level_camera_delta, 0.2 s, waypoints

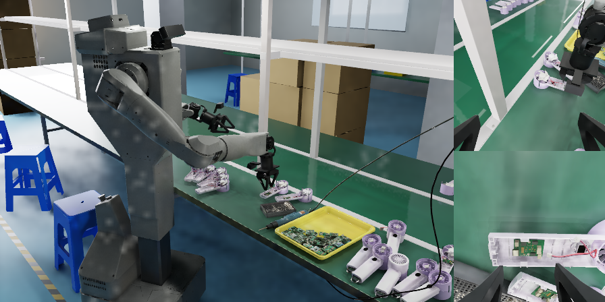R 191 816 1765, 8 99 -8, 67 0 74, 46. L 14 609 1988, 88 35 -33, -34 -3 -94, 89. Camera 879, 0 34 94, 100 0 0

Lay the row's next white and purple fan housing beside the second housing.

R464480502500483498501 L500501499500499500500
